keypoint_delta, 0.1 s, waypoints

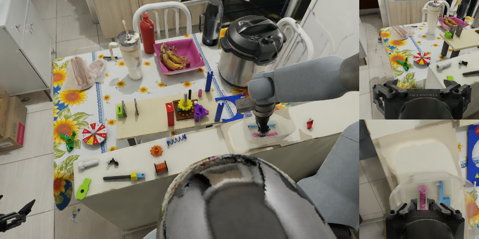R 329 848 457, 24 97 -1, -1 1 100, 22. L -478 724 177, 11 61 79, 99 -2 -13, 102. Camera 1019, 0 85 53, 100 0 0

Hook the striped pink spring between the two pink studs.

R503500500501501524501500480
